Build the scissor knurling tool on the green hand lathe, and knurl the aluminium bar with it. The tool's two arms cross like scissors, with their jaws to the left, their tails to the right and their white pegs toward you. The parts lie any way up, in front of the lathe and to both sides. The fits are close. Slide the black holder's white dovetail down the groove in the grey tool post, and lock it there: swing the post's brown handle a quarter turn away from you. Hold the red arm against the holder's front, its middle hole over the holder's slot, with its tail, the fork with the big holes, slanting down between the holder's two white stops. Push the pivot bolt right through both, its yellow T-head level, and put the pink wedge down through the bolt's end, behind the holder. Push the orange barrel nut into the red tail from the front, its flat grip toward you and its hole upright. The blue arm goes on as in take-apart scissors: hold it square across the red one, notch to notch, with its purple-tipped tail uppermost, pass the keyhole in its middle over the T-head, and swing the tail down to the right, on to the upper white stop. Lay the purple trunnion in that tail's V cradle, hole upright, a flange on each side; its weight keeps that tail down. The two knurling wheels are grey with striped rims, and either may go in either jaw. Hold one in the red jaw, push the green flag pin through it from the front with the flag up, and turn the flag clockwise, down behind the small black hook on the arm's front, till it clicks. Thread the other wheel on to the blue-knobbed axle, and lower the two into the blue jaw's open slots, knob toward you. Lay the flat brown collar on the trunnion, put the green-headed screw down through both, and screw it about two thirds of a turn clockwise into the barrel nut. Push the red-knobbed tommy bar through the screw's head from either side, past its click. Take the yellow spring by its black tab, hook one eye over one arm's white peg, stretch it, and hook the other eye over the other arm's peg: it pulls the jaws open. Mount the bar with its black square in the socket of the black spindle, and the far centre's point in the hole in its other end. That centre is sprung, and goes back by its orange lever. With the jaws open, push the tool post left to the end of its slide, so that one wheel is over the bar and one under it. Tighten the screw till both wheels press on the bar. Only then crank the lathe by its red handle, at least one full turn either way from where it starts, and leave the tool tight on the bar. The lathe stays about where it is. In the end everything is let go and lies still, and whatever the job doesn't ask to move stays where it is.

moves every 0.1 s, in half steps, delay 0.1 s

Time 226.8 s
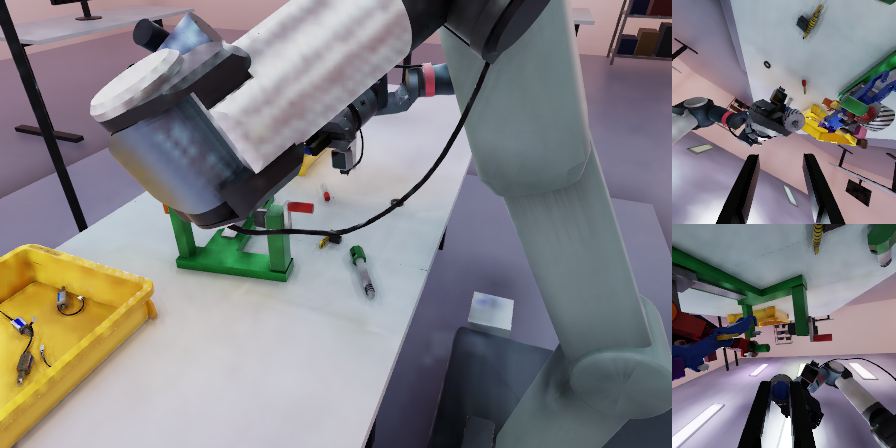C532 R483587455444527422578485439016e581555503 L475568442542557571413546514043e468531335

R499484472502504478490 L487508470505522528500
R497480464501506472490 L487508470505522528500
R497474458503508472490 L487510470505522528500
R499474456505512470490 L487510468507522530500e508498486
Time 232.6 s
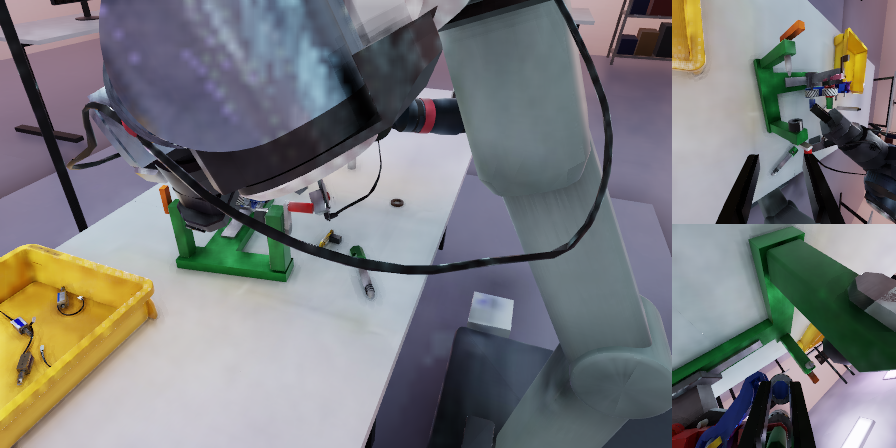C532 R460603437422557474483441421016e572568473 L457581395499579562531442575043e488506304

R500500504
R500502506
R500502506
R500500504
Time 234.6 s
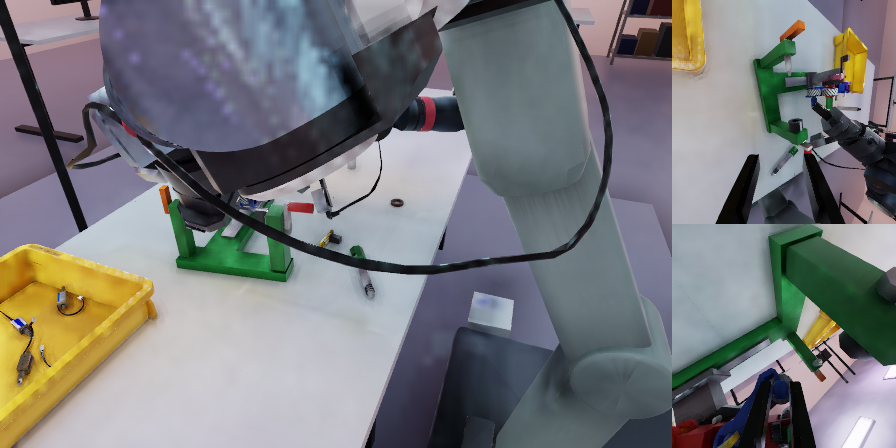C532 R461605441422557474483441421016e573567477 L457581395499579562531442575043e488506304

R500500504
R500500504
R500500504
R500502506
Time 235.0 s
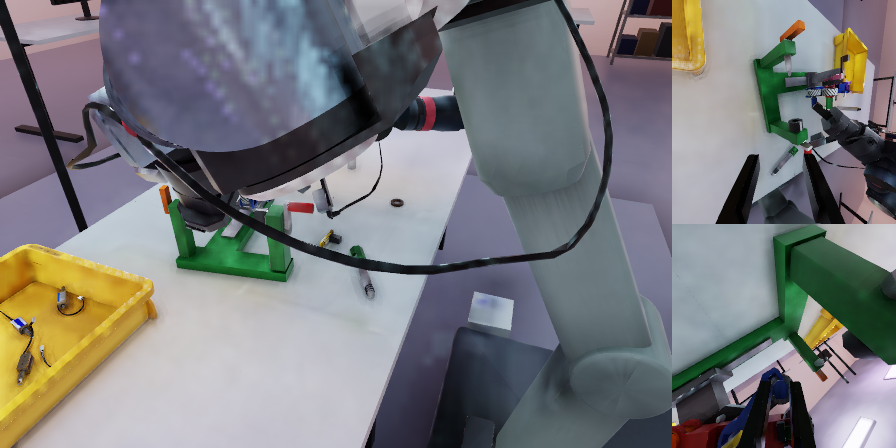C532 R461605442422557474483441421016e573567478 L457581395499579562531442575043e488506304

R500502504
R500502504
R500502502
R500504502
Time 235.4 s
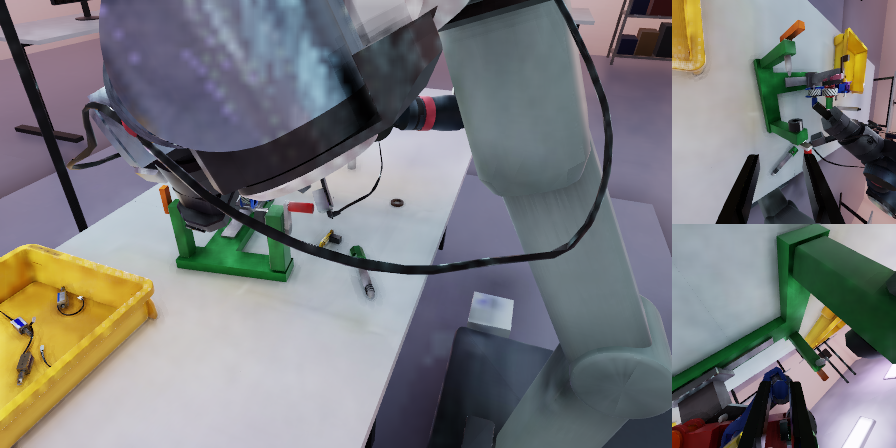C532 R461606443422557474483441421016e573567478 L457581395499579562531442575043e488506304

R500504500
R500506500
R500506500
R500504498
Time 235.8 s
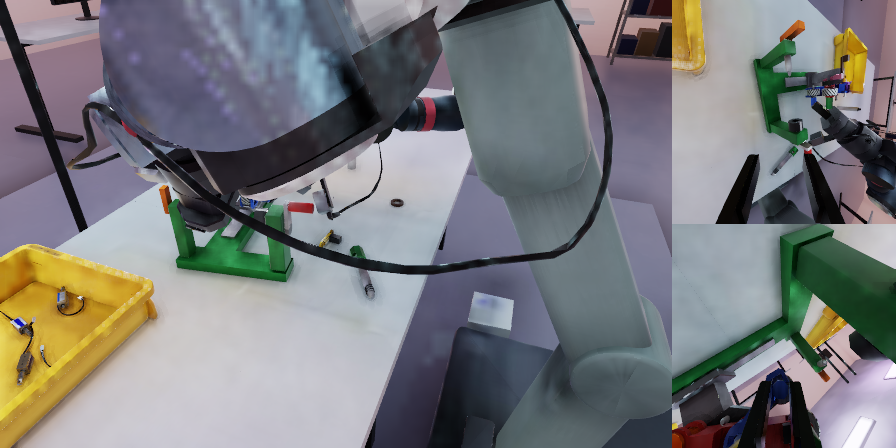C532 R461607443422557475483441421016e573567478 L457581395499579562531442575043e488506304

R500504498
R500504498
R500506498
R500506498
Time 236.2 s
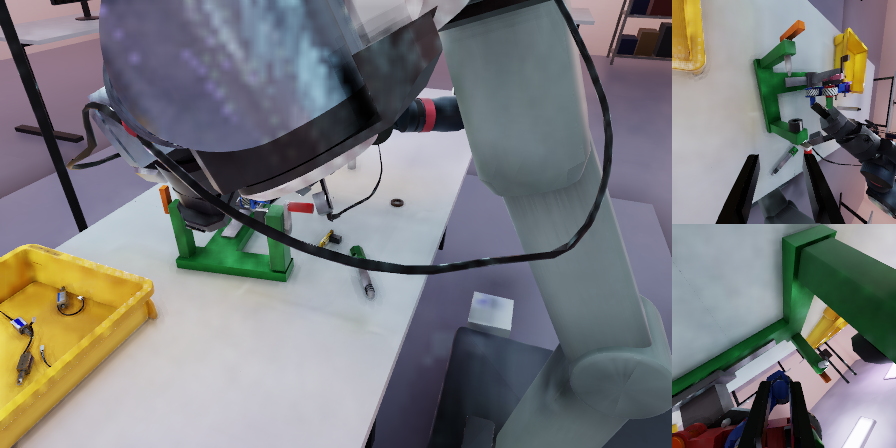C532 R461607443422557475483441421016e573567478 L457581395499579562531442575043e488506304

R500504498
R500504498
R498506498
R498506498
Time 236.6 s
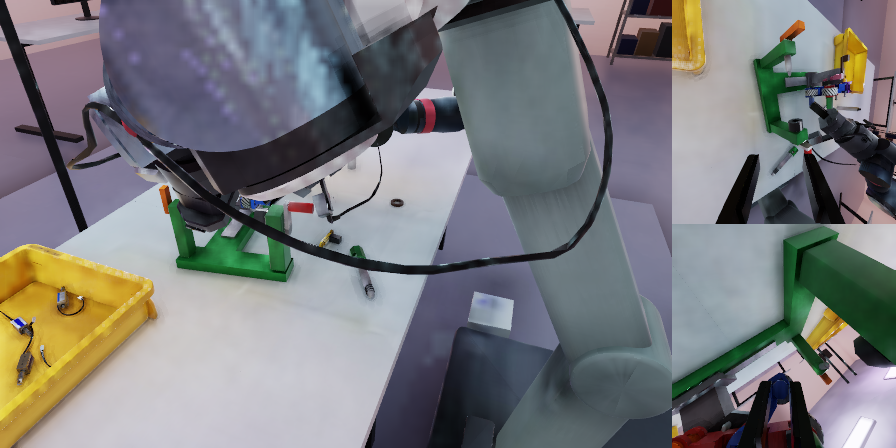C532 R461608443422557474483441421016e573567478 L457581395499579562531442575043e488506304

R498504500
R498502500
R498502500
hold
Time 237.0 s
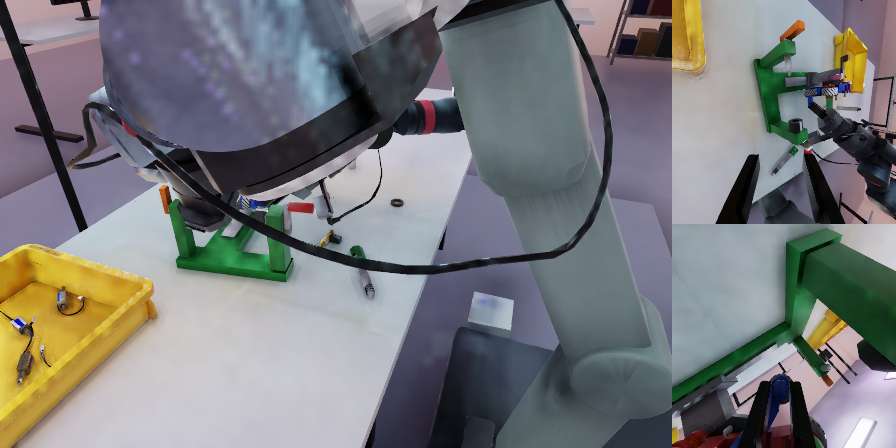C532 R461609443422557475483441421016e573567478 L457581395499579562531442575043e488506304

hold
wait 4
R500500498500498500514
R500500498500498500508
R500500500500500500505
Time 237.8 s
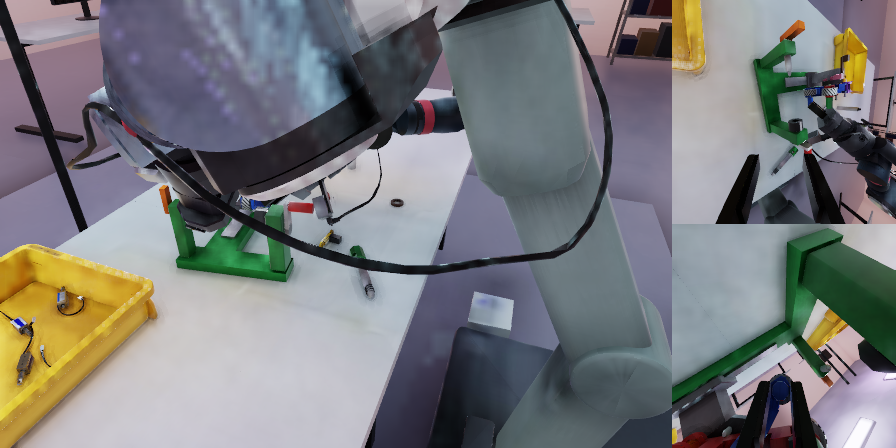C532 R461609442422557474483441421021e573567478 L457581395499579562531442575043e488506304

hold
hold
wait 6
R518488506
R536474511
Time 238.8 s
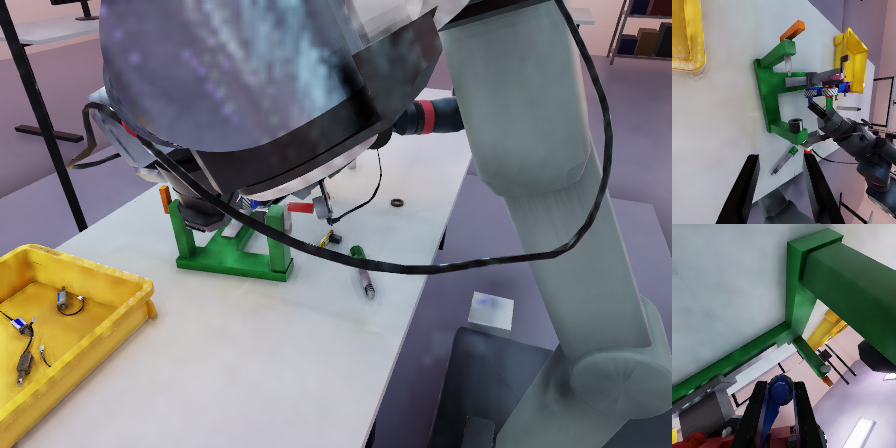C532 R462609443422557474483441421024e574567479 L457581395499579562531442575043e488506304

R546482519508490496500
R546490523514480494500
R546496525518474492505
R546496525520470492505e505472568
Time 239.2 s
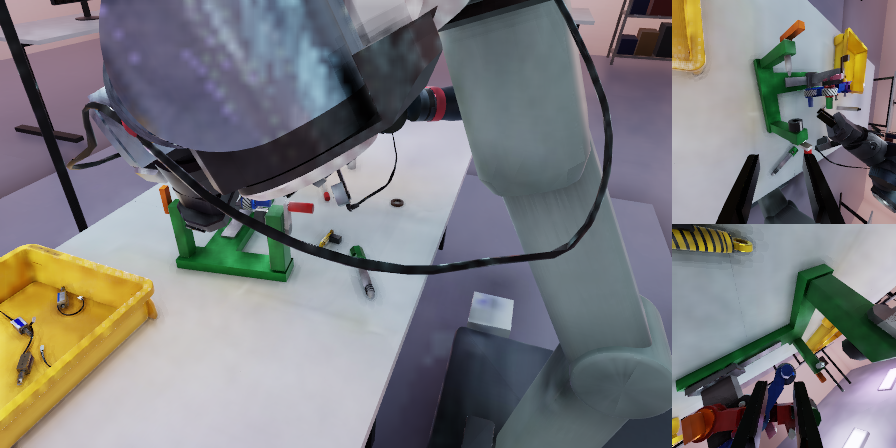C532 R471606446427561470489446416024e579563488 L457581395499579562531442575043e488506304

R547496527522468492506e503468566
R547496529522470492500
R547496529522470492505
R547498527522470492500
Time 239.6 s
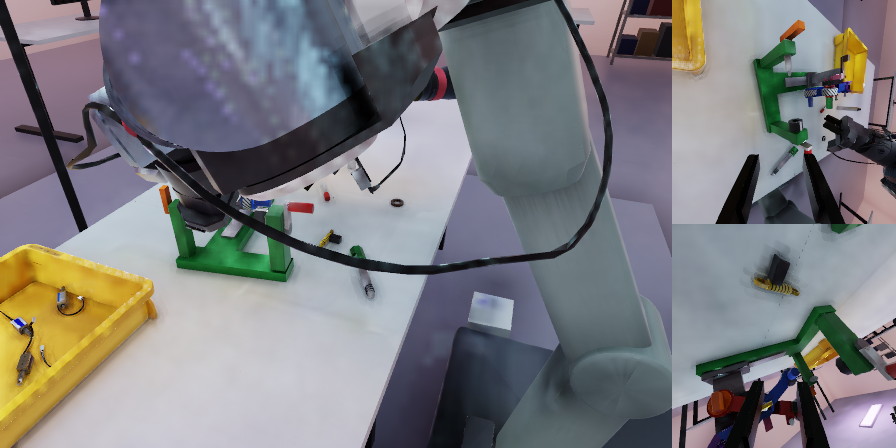C532 R482605452439571465506460409032e579556502 L457581395499579562531442575043e488506304

R547498527522468492505
R547496527520468492500
R547498529522470492500
R547500529522470492500e495466534
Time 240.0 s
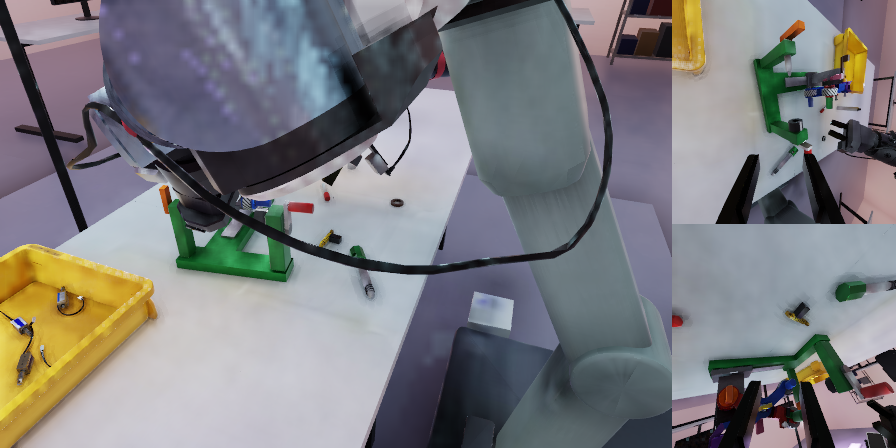C532 R492605457452580464525473407037e577547515 L457581395499579562531442575043e488506304

R547504527520470490500e497468528
R545506527520470490500
R545508527522468492505
R545512527522470492506
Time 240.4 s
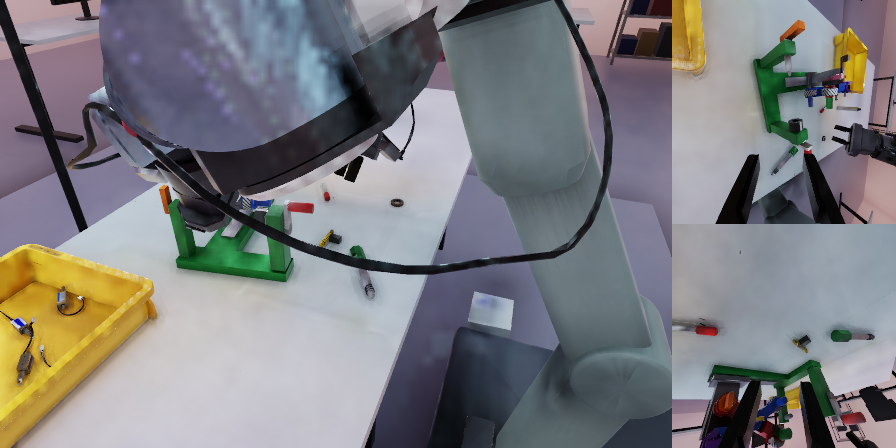C532 R503606463466588467544484412038e576540521 L457581395499579562531442575043e488506304

R547516527520470492500
R545516527520470492500
R545518527522470490500
R544516525522468492500
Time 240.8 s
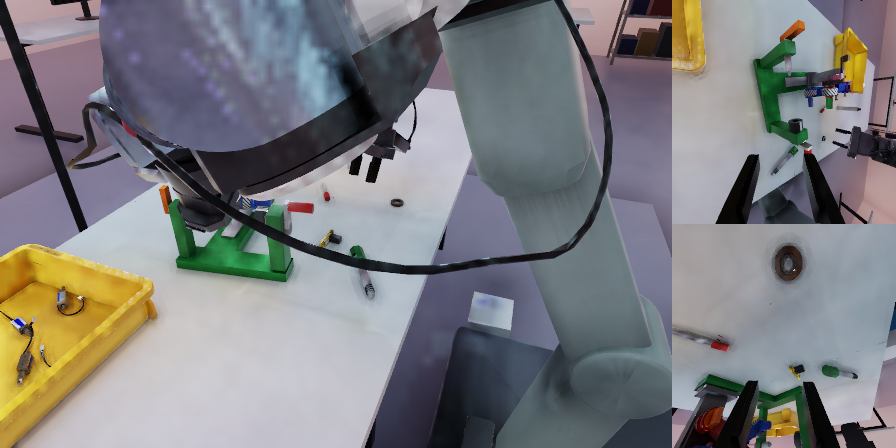C532 R513610469479595475562493422043e575535525 L457581395499579562531442575043e488506304

R545516527520470492500e502496502
R545518527520470490500e502500500
R546520525520470490500
R544518525520470492500
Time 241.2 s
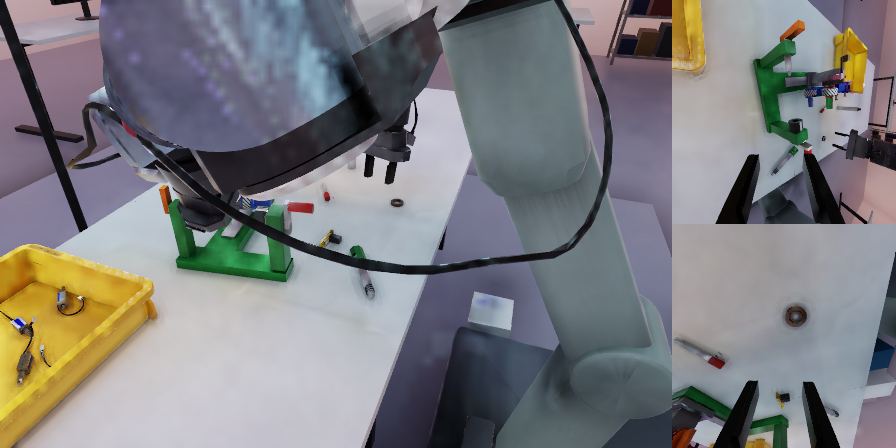C532 R523614475491599486578499438043e574534525 L457581395499579562531442575043e488506304

R542516525520472492500
R540516523518472492500
R530512517514478494500
R522508516512484496500
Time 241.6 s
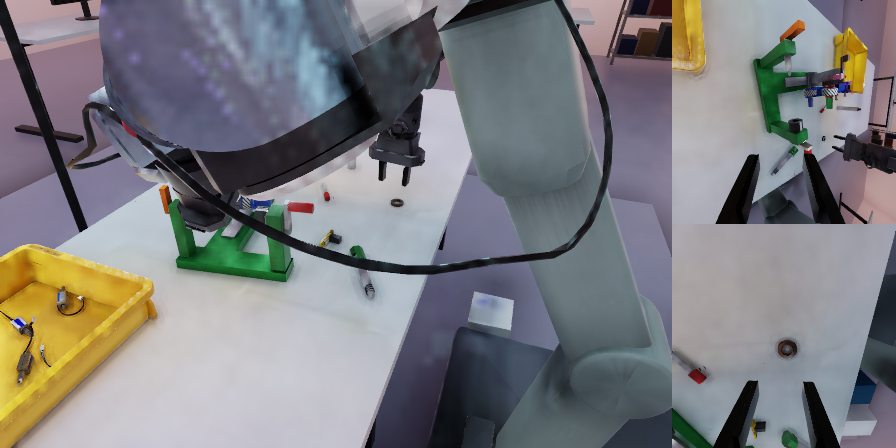C532 R532617480498600499589501455043e574534525 L457581395499579562531442575043e488506304

R508504508506490498500
hold
hold
hold
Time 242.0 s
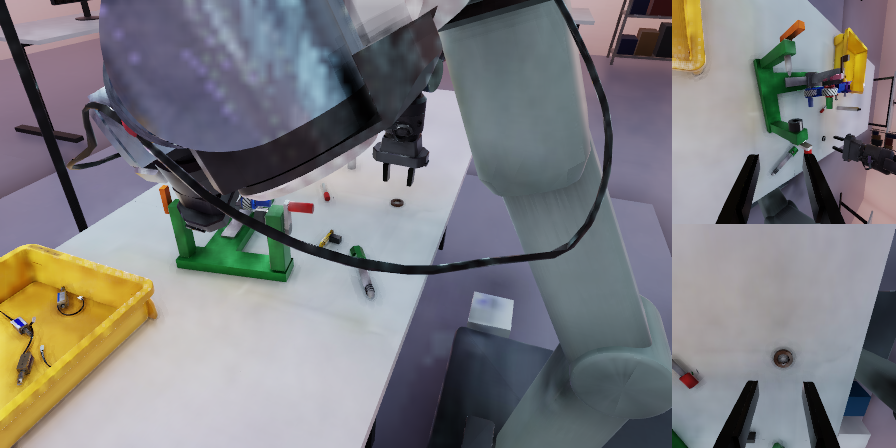C532 R534618481500600502592501460043e574534525 L457581395499579562531442575043e488506304

hold
R500500500500494500500
R500500500500488500500
R500500502500480500500
R500500502498472500500
R498500502498470498500
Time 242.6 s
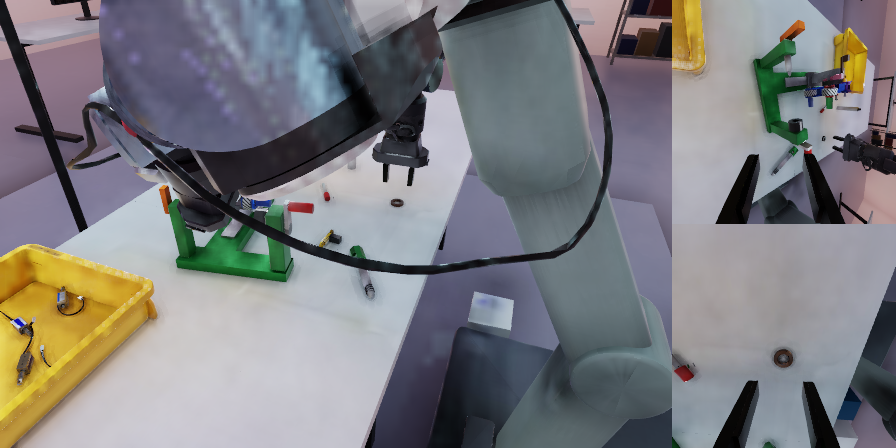C532 R534618481500600502596501471043e573533526 L457581395499579562531442575043e488506304

R498500502500468498500
R498498500500468500500
R500500502500468500500
R500500502498470500500
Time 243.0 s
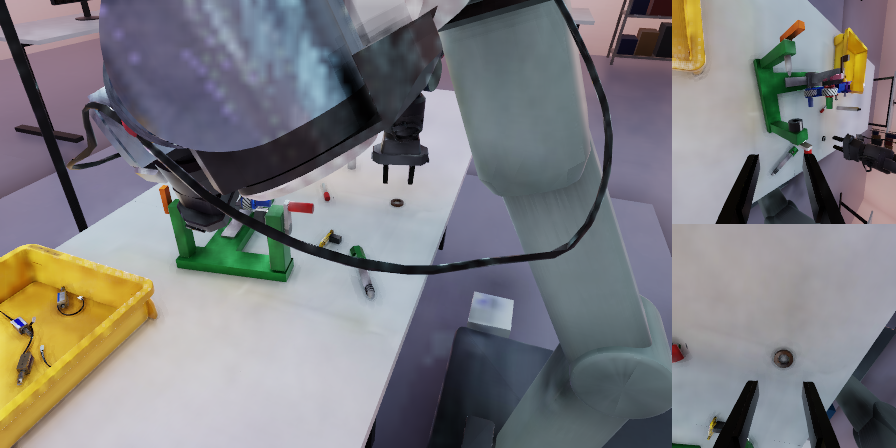C532 R534618481500600501600500495043e571531527 L457581395499579562531442575043e488506304

R500500502498472500500
R500500502500478500500e502502500
R500500502500484498500e504504498
R502500500500494498500
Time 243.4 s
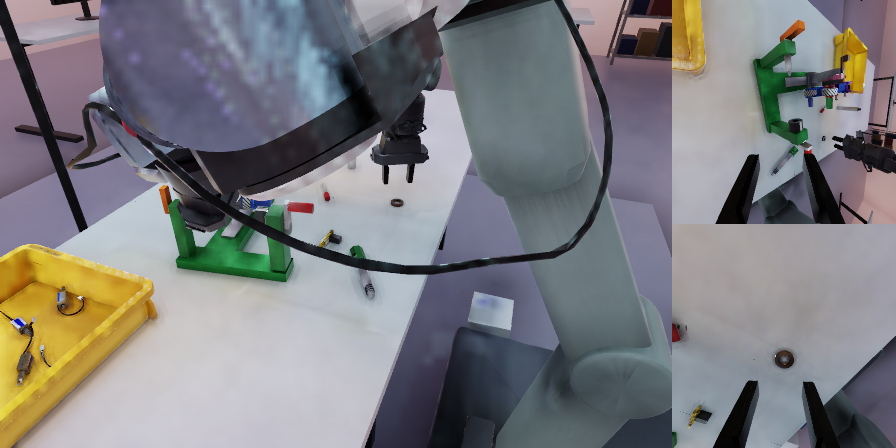C532 R533618481500600501599500513043e570530528 L457581395499579562531442575043e488506304

hold
hold
hold
R502516498
R502532498498498502500
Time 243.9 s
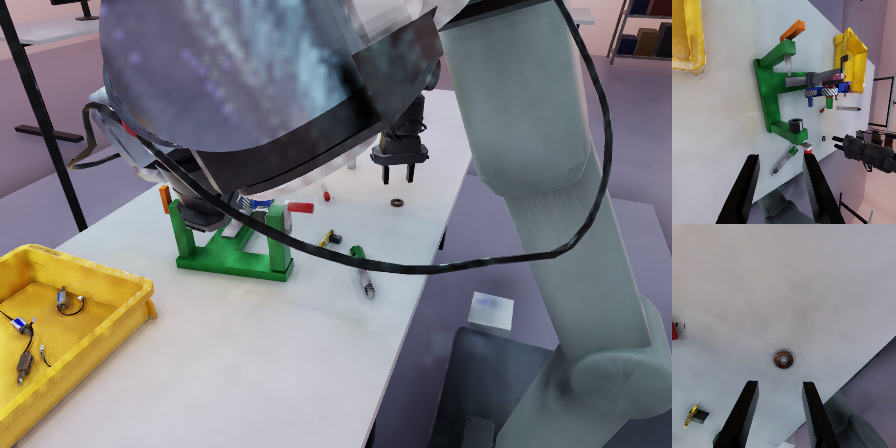C532 R533619482501600501599499515043e570531527 L457581395499579562531442575043e488506304

R506544498
R508548500
R506540498500498500500
R504530498
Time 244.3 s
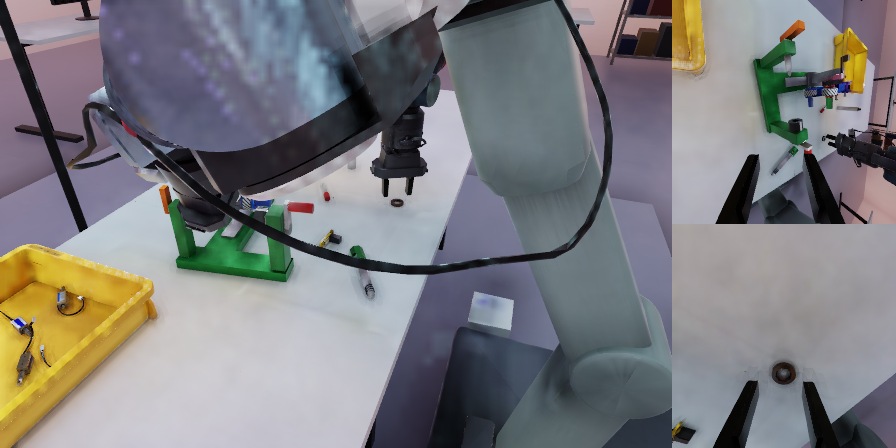C532 R534627481499600500599501516043e571534525 L457581395499579562531442575043e488506304

R504516498
R504504498
hold
hold
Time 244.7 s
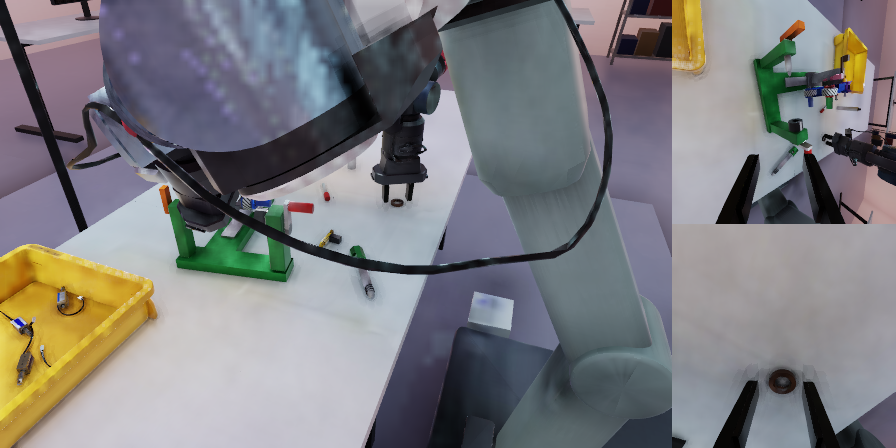C532 R534630481499600500599501516043e571536524 L457581395499579562531442575043e488506304

R502504500
R502506500
R502506500
R502504500
R502504500
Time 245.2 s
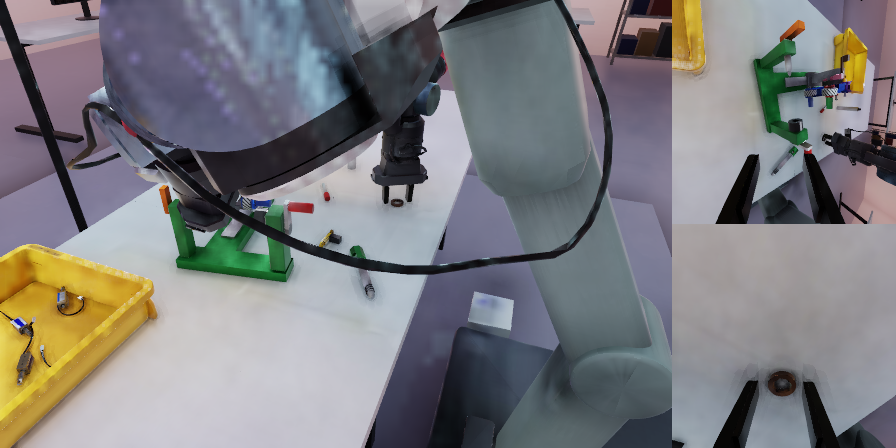C532 R534631481499600500599501516043e571536524 L457581395499579562531442575043e488506304

hold
hold
hold
hold
R500500500500500500460
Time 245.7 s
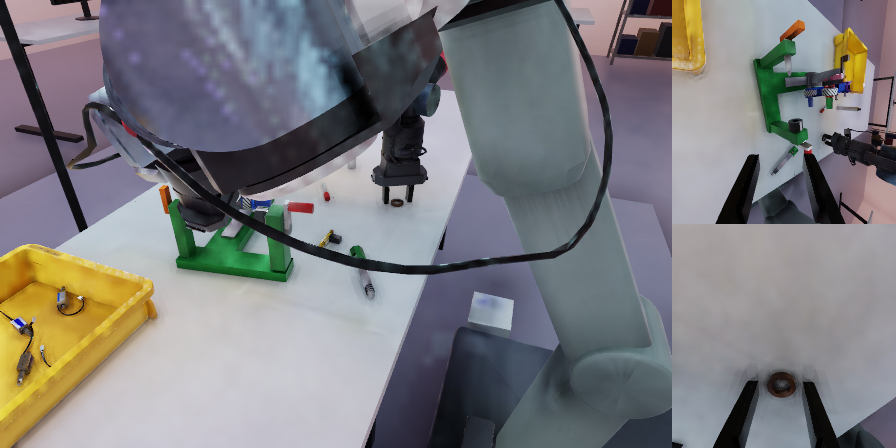C532 R534631481499600500599501516043e571536524 L457581395499579562531442575043e488506304

R500500500500500500460
R500500500500500500470
R500500500500500500470
R500500500500500500470
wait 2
R500484500
R500468500
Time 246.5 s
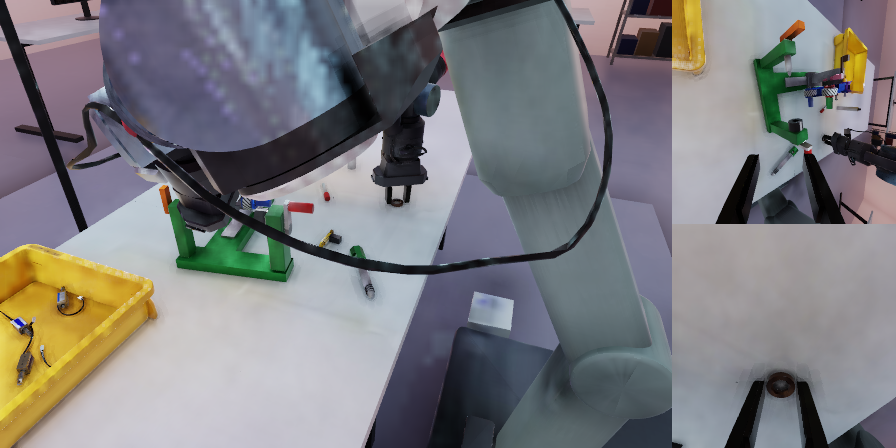C532 R534630481500600500599500516030e572536524 L457581395499579562531442575043e488506304

R498460502
R494460502
R494478502
R494494504
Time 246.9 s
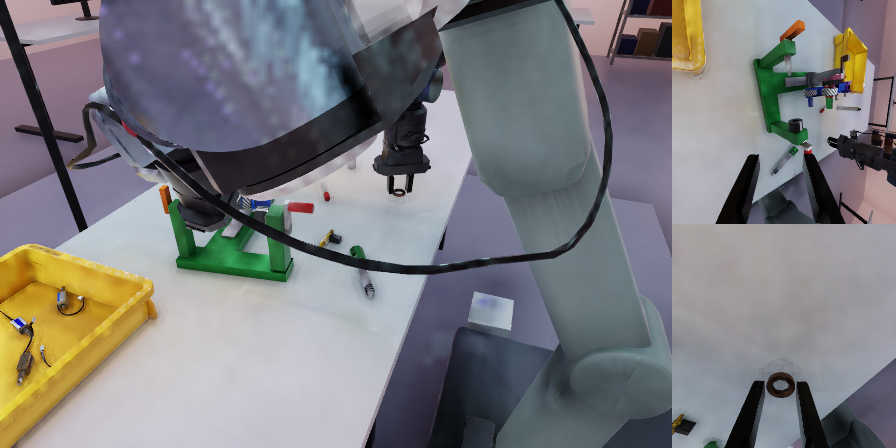C532 R535624481500600500599500516030e572533526 L457581395499579562531442575043e488506304

R496498502
R496498502
R496498502
R496498502
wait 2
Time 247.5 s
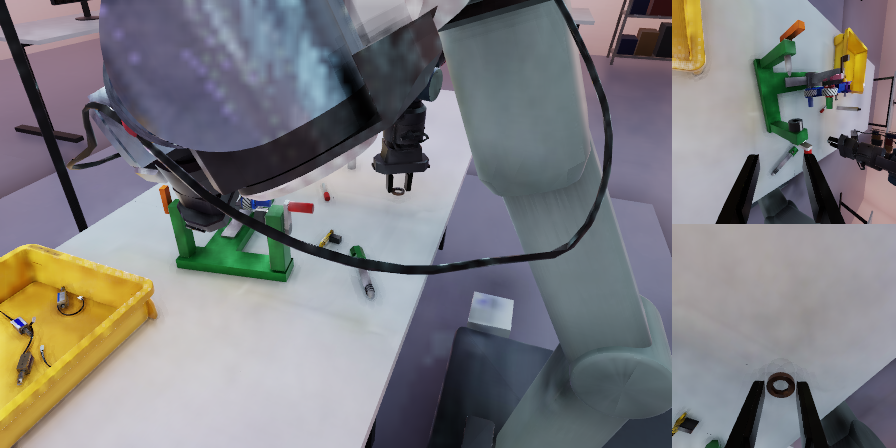C532 R534623481500600500599500516030e571533526 L457581395499579562531442575043e488506304

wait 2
R484488498500492500490
R470476499500484500490
R444462497498474502490
R432452495498468502490
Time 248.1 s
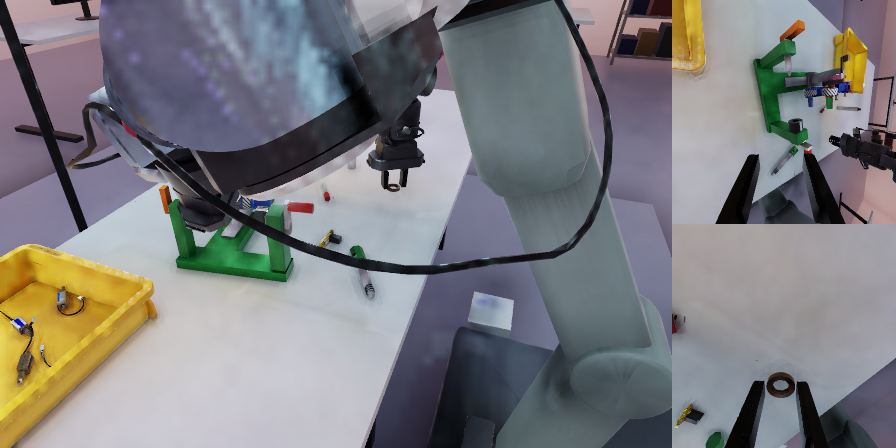C532 R530620481500600500597500525030e567532527 L457581395499579562531442575043e488506304

R420444497500466504490
R420444493498464504490
R418444494498464504490
R418444496500464502490e444494493
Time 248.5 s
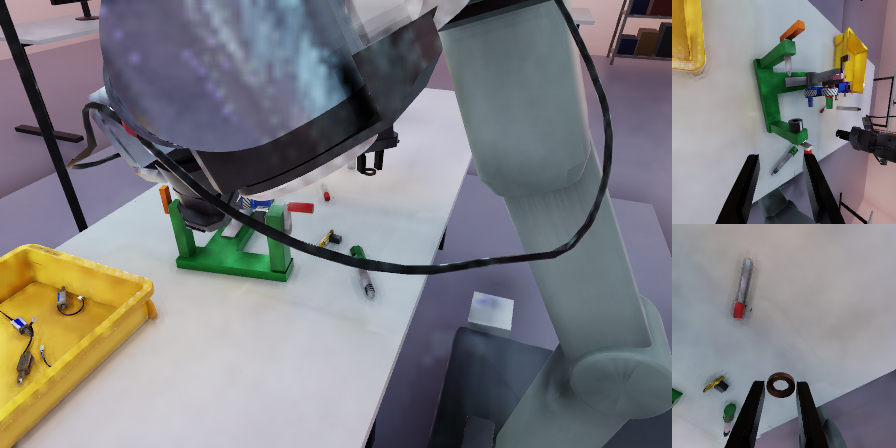C532 R515608480500600498587501549030e556528528 L457581395499579562531442575043e488506304

R416448496500464502490e444496489
R416450492498466502490
R414454494498464504490
R412456494498464504490
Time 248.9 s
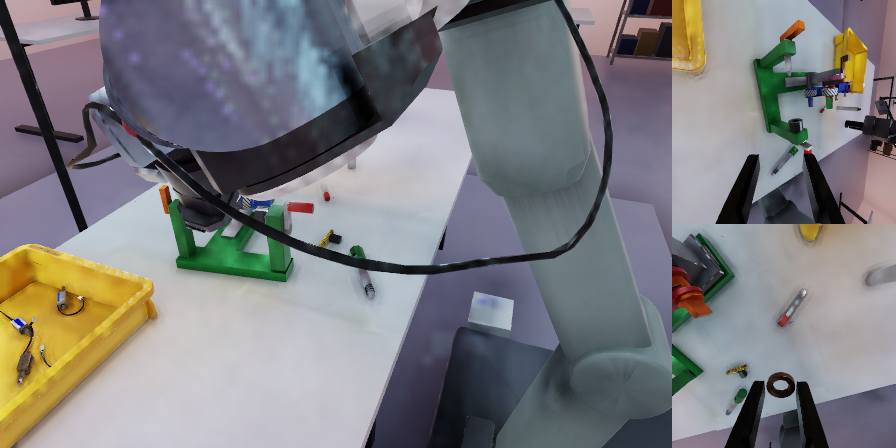C532 R498598479500600498570502572030e543526526 L457581395499579562531442575043e488506304

R412462494498466502490
R410464492498464502490
R410466492498464502490
R408468492498466502490
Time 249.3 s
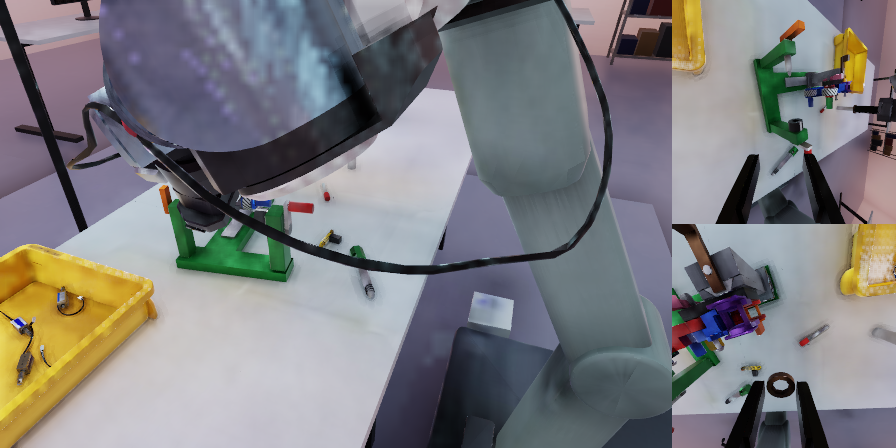C532 R480590478500600496547504588030e530523521 L457581395499579562531442575043e488506304

R414472492500468502490
R420474491500468502490
R448498493498480500490
R472520495500492500490
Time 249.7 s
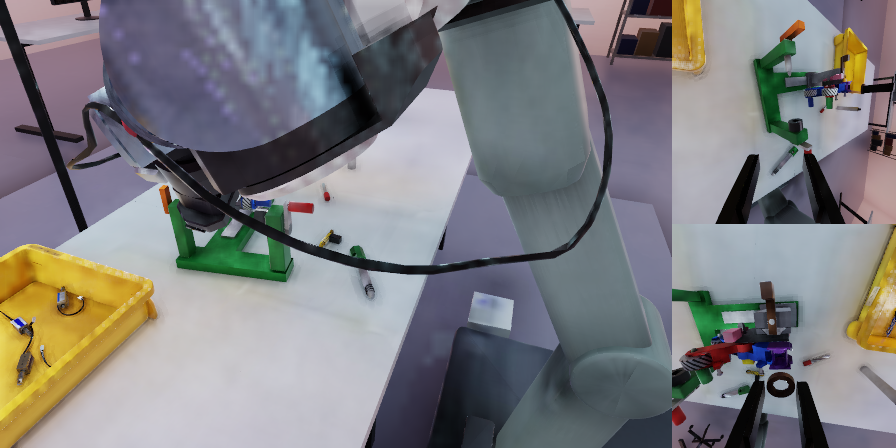C532 R463585477499600495525505597030e519520513 L457581395499579562531442575043e488506304

R492520498
R498506498
hold
hold
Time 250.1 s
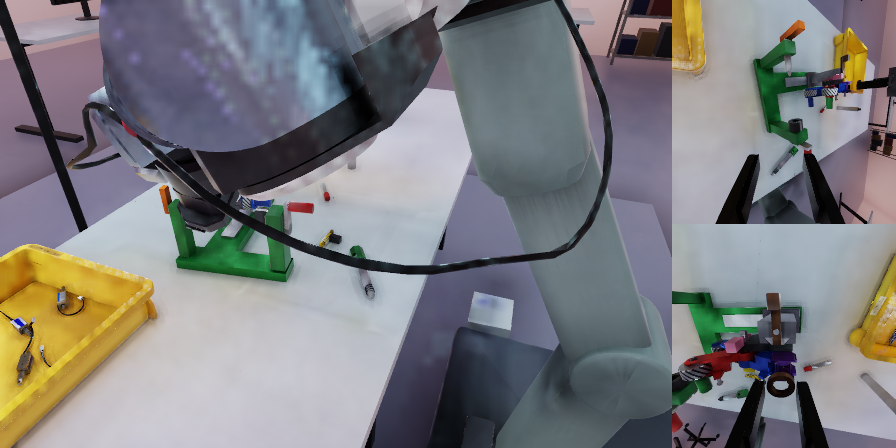C532 R461587476500600495523505597030e517521511 L457581395499579562531442575043e488506304

R500510500
R502518500
R506520500
R506518500
R504512500
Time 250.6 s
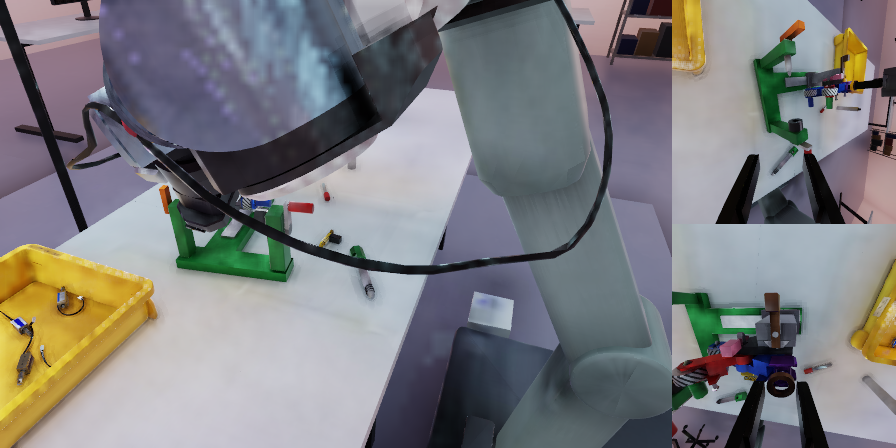C532 R461590476499600495523505597030e517522511 L457581395499579562531442575043e488506304

R502506500
R502504500
R502504500
hold
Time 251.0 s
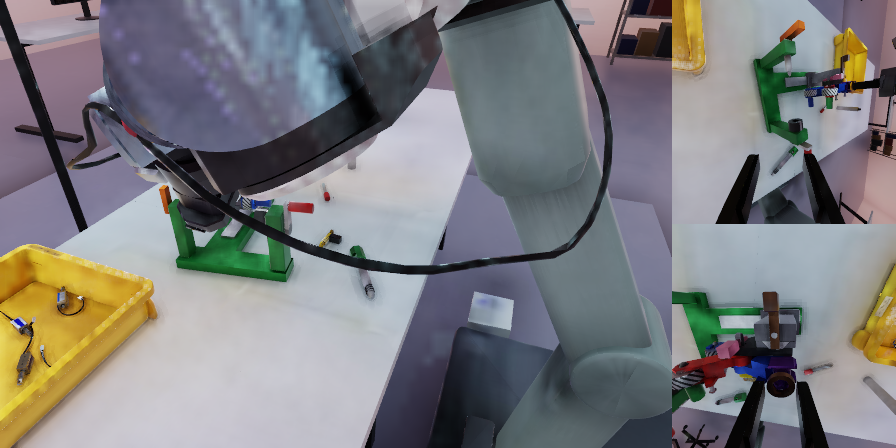C532 R461591476499600495523505597030e517522511 L457581395499579562531442575043e488506304

R502504500
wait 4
R502502500500500498490
R502504498500498496490
hold
R500500498
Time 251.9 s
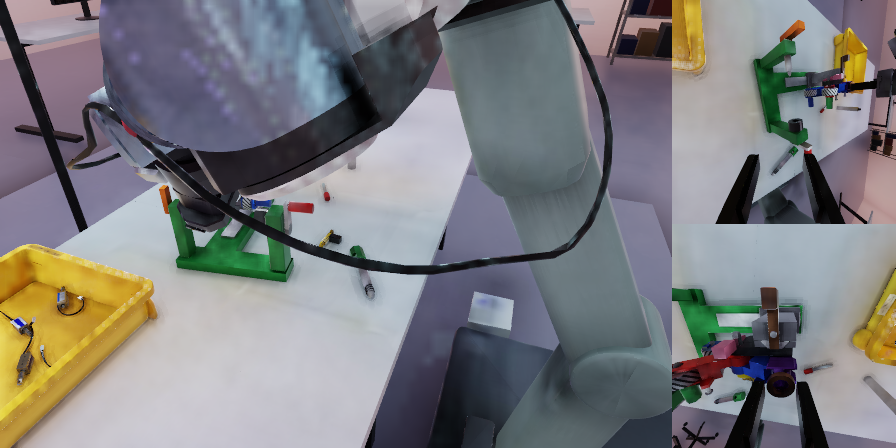C532 R461592476501600495522504597030e517523510 L457581395499579562531442575043e488506304

R500500500
R500502500
R498504500
R500506500
hold
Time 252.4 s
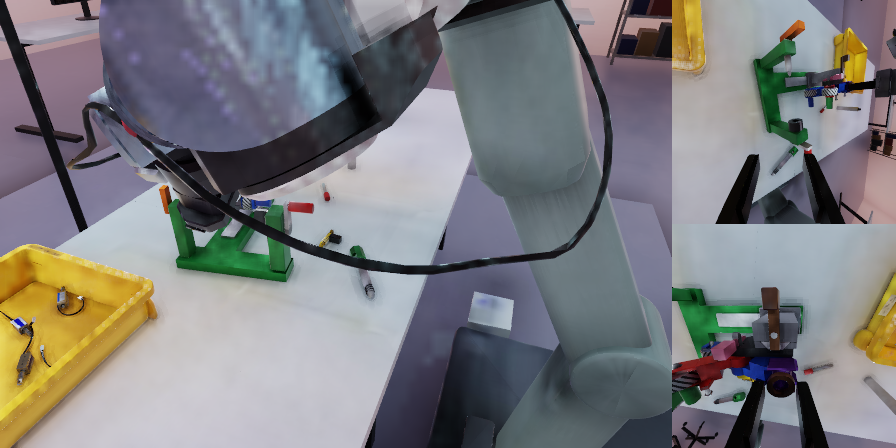C532 R461592476501600495522504597030e517523510 L457581395499579562531442575043e488506304

R502504500
R500500500
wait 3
R500500500500500500514
R500500500500500500507
hold
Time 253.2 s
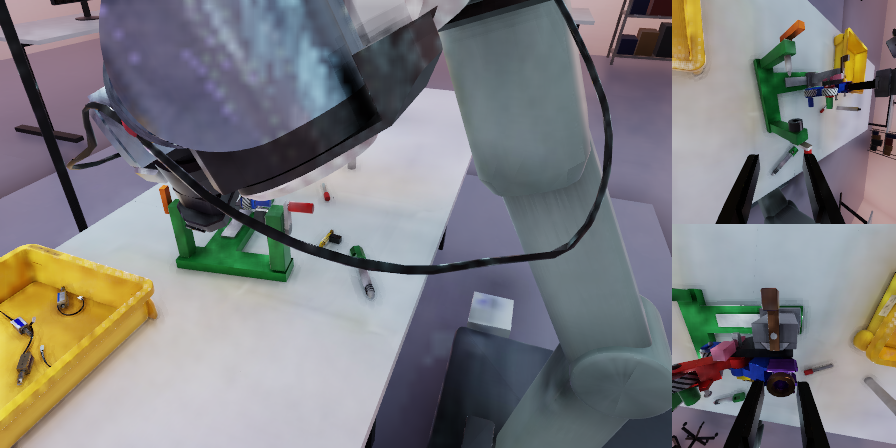C532 R461592476501600495522504597035e517523510 L457581395499579562531442575043e488506304

hold
hold
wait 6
R500478500
R500454502
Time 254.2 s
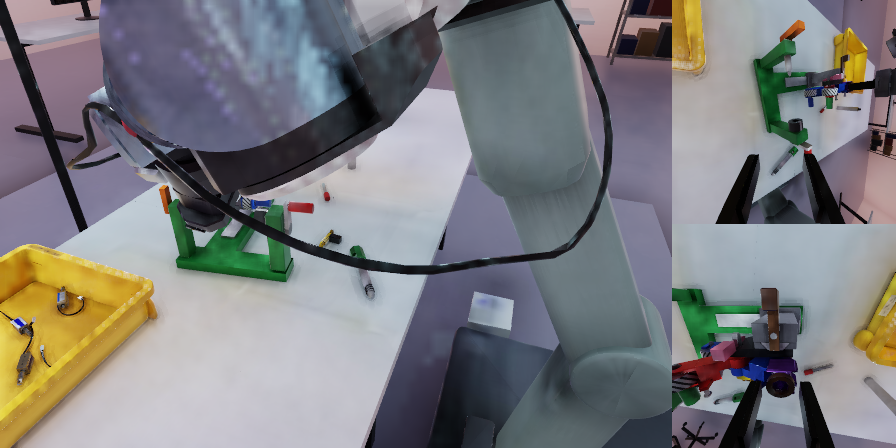C532 R461592476502600495522504597037e517523510 L457581395499579562531442575043e488506304

R510462492500486504500
R524484480498474506500
R537502471498466504500
R541508471498464504500
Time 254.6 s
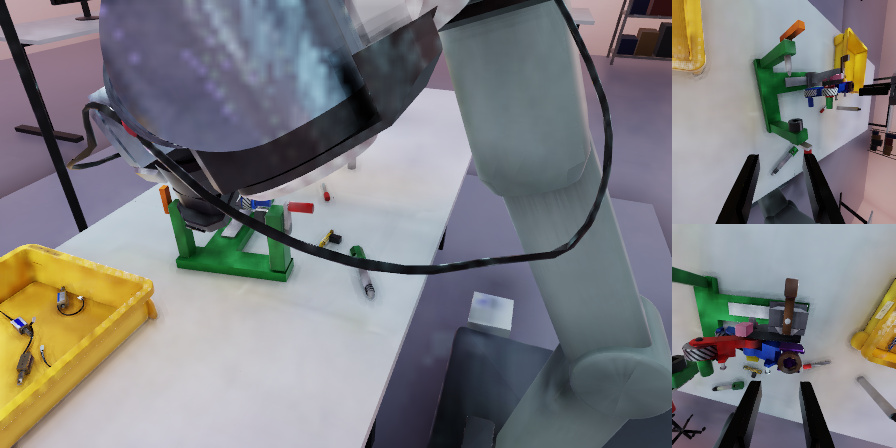C532 R465586473500600494508506599037e518521512 L457581395499579562531442575043e488506304

R541510469498464504500
R541510471498464504500
R541512469498464504500
R541512469498464504500
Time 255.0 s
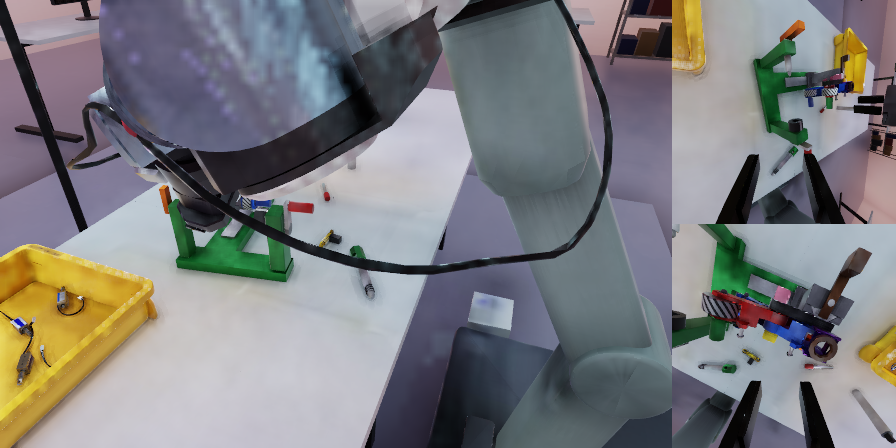C532 R473588466498600492480507598037e521522515 L457581395499579562531442575043e488506304

R541510469498464504500
R541510469498464506500
R543510469498462506500
R543510469498462504500
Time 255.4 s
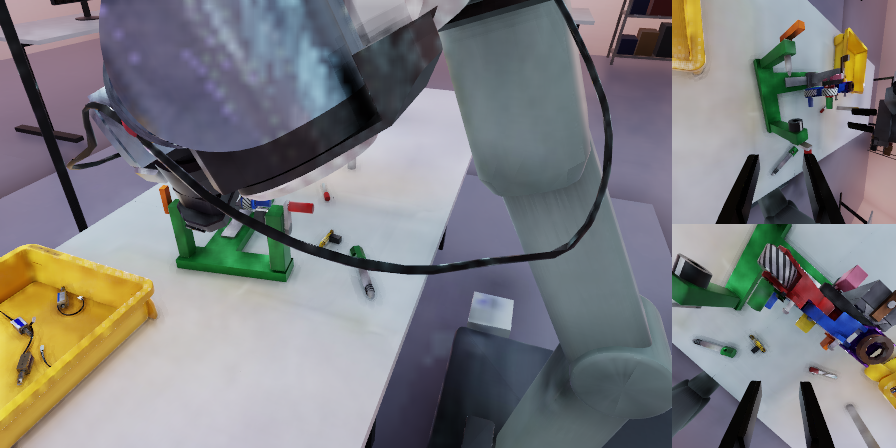C532 R482590459497599490453507588037e523524516 L457581395499579562531442575043e488506304

R541510469498464504500
R541510467498464504500
R541512467498464504500
R539514465496464504500e508524492
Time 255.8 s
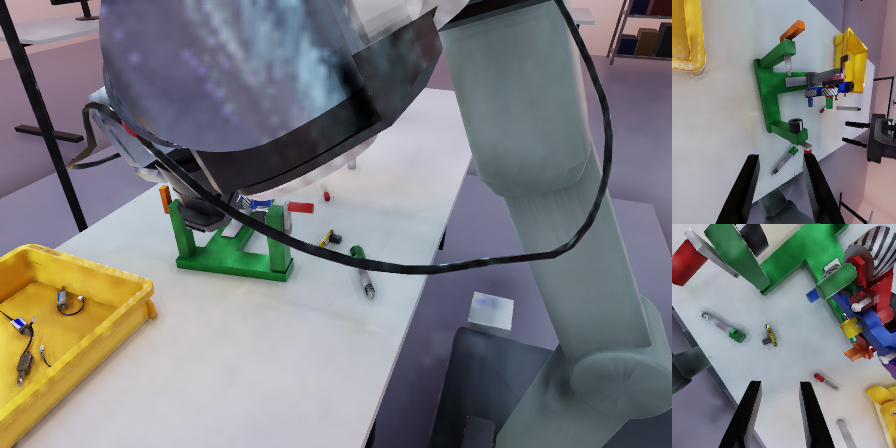C532 R490592452496599488431506572037e524526516 L457581395499579562531442575043e488506304

R535518465496464504500e506528490
R533520465498464504500
R529524467498462504500
R527530467498462504500
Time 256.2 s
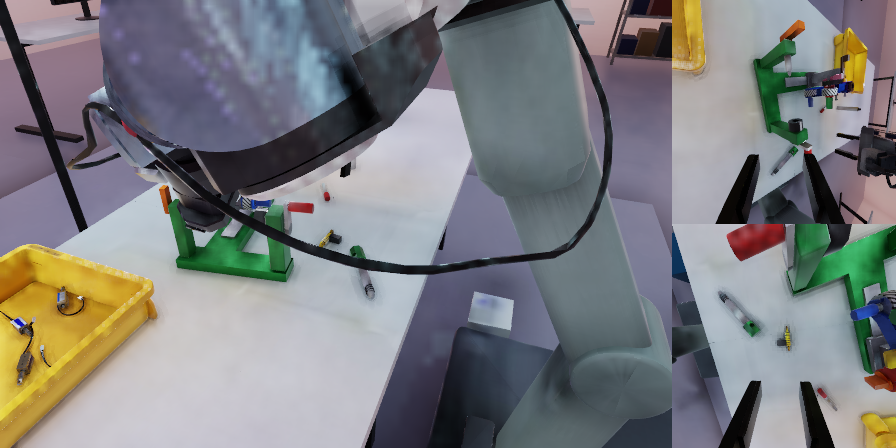C532 R497596445497599485413505549037e525530514 L457581395499579562531442575043e488506304

R523534468498464504500
R521538466496464504500
R517540468496464504500
R517540468498464504500
